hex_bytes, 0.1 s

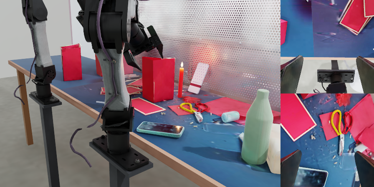R 35 183 985, 37 63 68, 87 -49 -2, 87. L -248 91 1382, 38 88 29, 62 0 -79, 87. Camera 399, 0 30 95, 100 0 0

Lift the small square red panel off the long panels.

85178D85E80D861752000800800800800800800000
